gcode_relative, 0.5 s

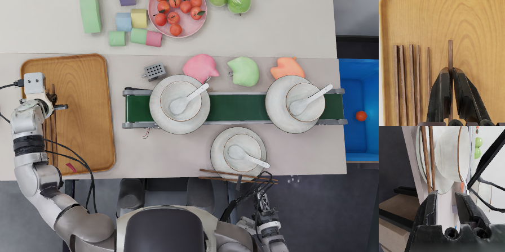R 70 -274 73, 87 13 -47, 48 -10 87, 21. L 350 337 54, 47 2 -88, 11 -99 4, 5. Camera 162 1 934, 12 -8 -99, 0 -100 8

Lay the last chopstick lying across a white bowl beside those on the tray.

T1 G91 G1 X0.1 Y-8.9 Z-9.8 A-2.9 B-0.7 C0.5 S22.2
T2 G91 G1 X-2.3 Y5.7 Z-12.9 A1.0 B0.4 C0.4 S0.0
